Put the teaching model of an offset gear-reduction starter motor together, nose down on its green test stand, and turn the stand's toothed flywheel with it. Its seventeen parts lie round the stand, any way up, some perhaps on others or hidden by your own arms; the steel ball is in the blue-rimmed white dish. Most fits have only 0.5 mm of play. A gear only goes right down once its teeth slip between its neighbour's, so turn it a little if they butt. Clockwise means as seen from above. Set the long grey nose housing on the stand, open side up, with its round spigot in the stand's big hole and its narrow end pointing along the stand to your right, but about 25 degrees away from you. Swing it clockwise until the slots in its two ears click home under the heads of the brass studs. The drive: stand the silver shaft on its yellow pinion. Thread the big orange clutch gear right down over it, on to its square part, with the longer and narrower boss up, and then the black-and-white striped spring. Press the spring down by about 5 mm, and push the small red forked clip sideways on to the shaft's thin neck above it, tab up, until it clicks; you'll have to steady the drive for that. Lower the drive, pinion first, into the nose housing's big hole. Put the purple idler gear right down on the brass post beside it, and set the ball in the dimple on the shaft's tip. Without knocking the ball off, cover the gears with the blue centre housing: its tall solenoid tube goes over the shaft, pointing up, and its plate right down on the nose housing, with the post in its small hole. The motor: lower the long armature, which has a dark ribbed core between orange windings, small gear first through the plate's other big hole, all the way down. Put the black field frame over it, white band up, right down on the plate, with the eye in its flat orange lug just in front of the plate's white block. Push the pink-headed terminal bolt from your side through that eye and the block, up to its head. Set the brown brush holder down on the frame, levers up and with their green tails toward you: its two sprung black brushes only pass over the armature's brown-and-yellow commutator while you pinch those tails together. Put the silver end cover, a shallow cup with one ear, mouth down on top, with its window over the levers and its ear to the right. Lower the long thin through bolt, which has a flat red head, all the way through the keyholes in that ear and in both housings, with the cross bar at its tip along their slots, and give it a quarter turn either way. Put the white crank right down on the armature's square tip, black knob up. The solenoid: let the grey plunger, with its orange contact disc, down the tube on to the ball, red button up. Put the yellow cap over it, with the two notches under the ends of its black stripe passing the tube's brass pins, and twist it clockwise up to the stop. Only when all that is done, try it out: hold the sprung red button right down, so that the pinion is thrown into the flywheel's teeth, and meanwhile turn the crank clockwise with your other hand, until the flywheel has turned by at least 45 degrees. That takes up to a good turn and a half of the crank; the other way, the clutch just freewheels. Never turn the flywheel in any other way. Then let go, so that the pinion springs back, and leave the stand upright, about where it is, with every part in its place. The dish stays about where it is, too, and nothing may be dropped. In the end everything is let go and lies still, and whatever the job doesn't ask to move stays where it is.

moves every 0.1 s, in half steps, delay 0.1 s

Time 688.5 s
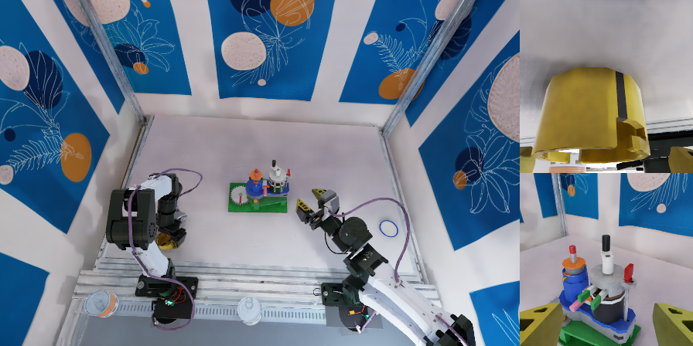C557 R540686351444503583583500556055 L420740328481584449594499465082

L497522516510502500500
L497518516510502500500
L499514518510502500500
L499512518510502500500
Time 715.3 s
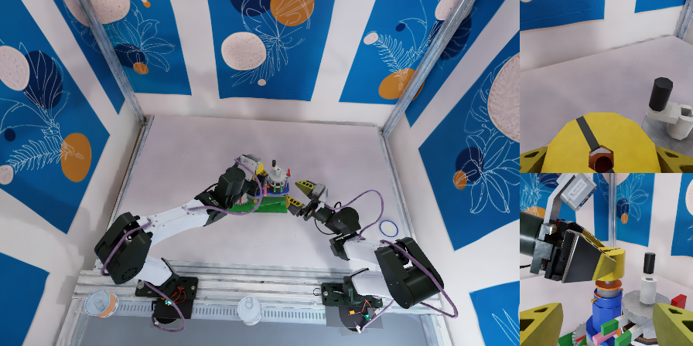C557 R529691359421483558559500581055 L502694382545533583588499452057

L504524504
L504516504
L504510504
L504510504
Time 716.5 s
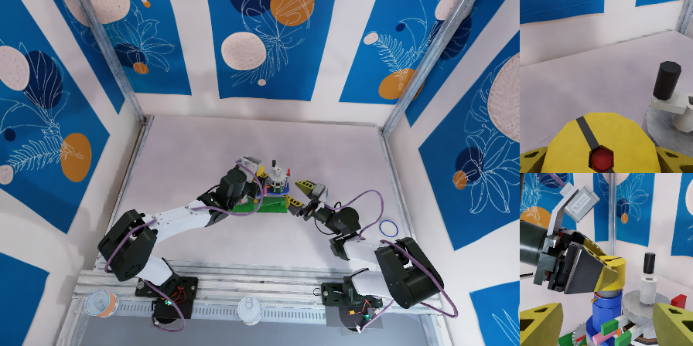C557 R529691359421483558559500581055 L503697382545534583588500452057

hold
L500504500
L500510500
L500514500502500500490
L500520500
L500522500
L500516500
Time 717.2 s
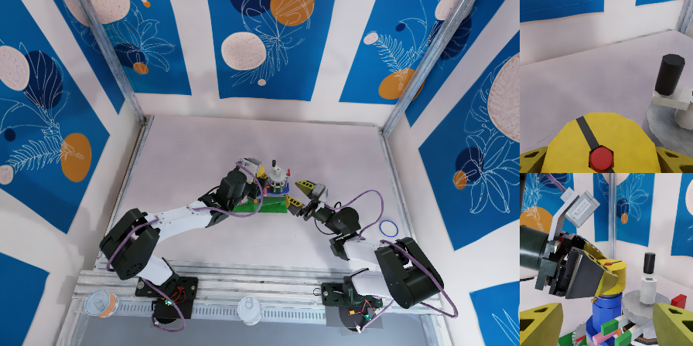C557 R529691359421483558559500581055 L503699383545534583588500452057

L498508500
hold
hold
hold
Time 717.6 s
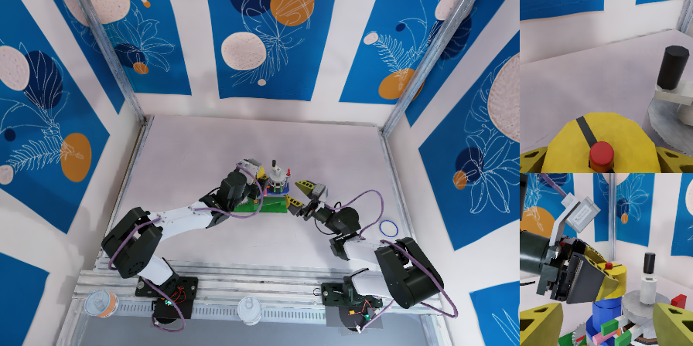C557 R529691359421483558559500581055 L503700383545533583588499452057

L498504498
L498504498
hold
hold
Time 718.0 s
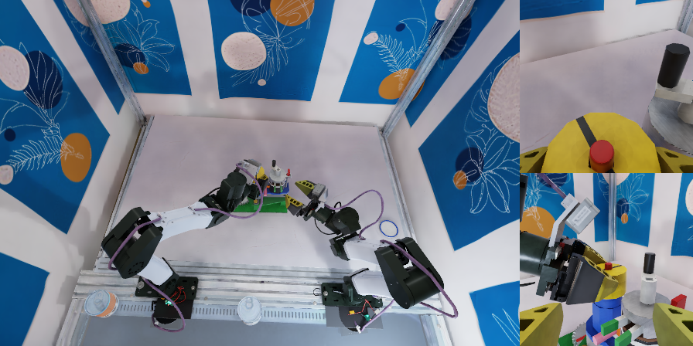C557 R529691359421483558559500581055 L503701383545533583588500452057

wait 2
L500506500
L500514500
L500518500
L500520502
L498518502
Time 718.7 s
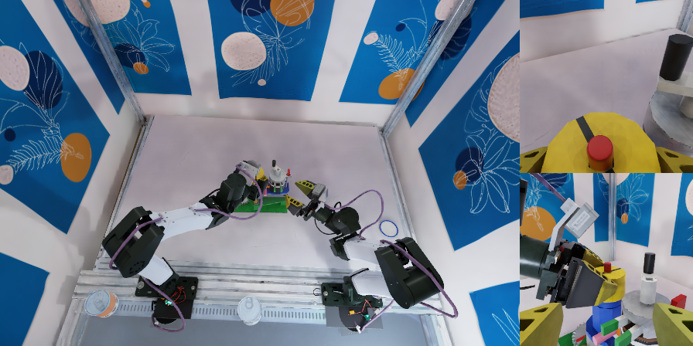C557 R529691359421483558559500581055 L503703382545533583588499452057

L498518502
L498518502
L498520502
L498516502
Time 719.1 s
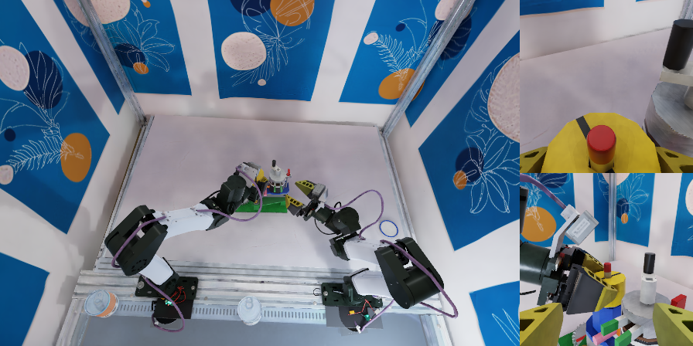C557 R529691359421483558559500581055 L503704382545533583588499452057

L496510502
L496508502
L496508502
L498508502
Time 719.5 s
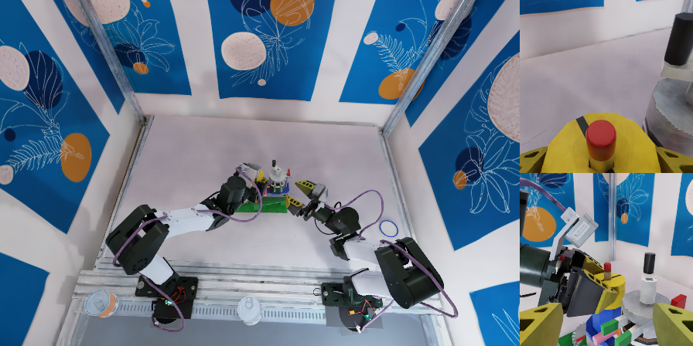C557 R529691359421483558559500581055 L503705382545532583588499452057

L496508502
L498508502
L498508502
L498508500
L498508500
L500508498
L500508498
L500508498
L500506498
L500506498
L500506498
L498506500
L498506500
L500506498
L500506498
L500506498
L498506500
L498506500
L498506500
L500506498
L500506500498510502490
L500506500500522502490
L500506500500532502490
L502506496500540502490
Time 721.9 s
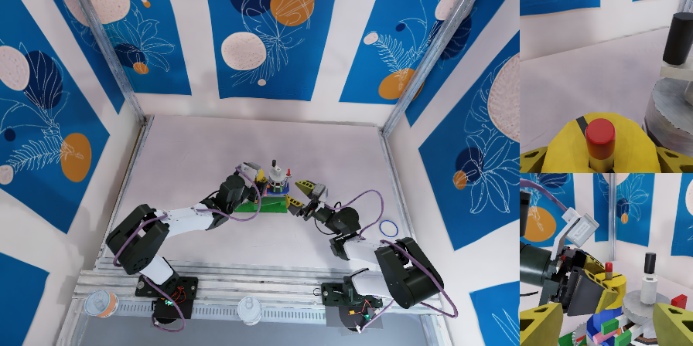C557 R529691359421483558559500581055 L503705383549532581586499449057

L504506494502542504490
L504506492502546506490
L502506492504546506490
L502506492502544504490
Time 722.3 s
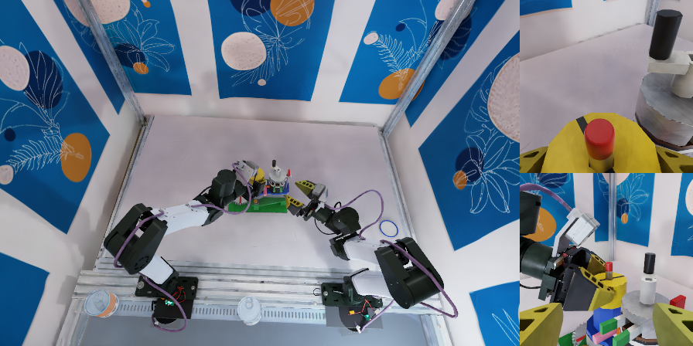C557 R529691359421483558559500581055 L503705383563532570575499433057

L504506492502544504490
L504506494500542504490
L502506494500542506490
L502506494500544506490
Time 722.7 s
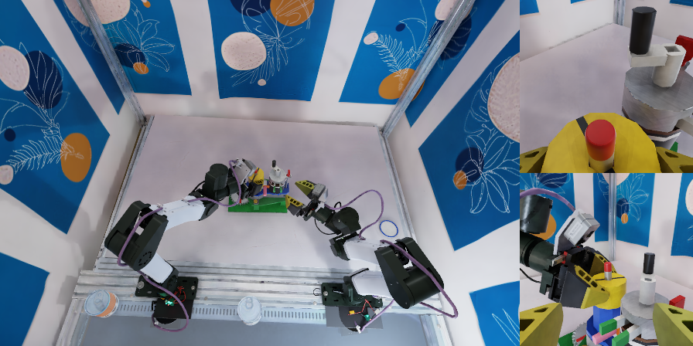C557 R529691359421483558559500581055 L504705382576531557560499420057

L502506494500532506490
L500506494500520506490
L500506496500510506490
L500506498498506504490
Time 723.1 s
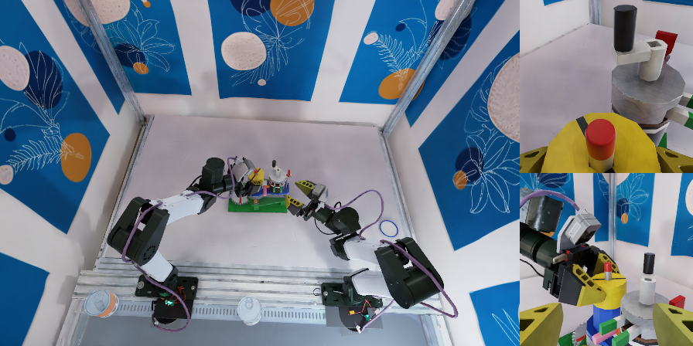C557 R529691359421483558559500581055 L504705382583531546549500413057

L500506498498506504490
L500506498498506504490
L500506498498506504490
L500506498498504504490
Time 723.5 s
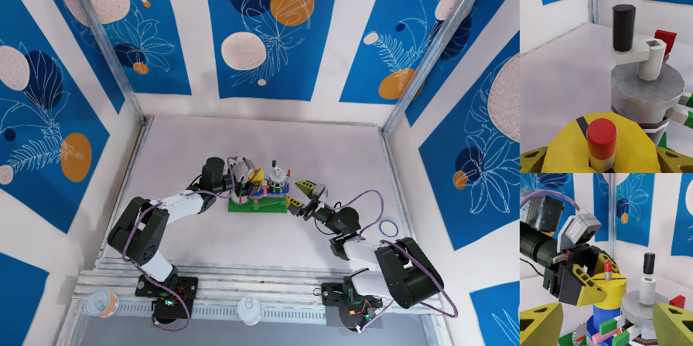C557 R529691359421483558559500581055 L504705382583531546548500412057

L500506498
L500506496
L500506496
L500504498500502502490
L500502500500500500490
L500500500500500500532
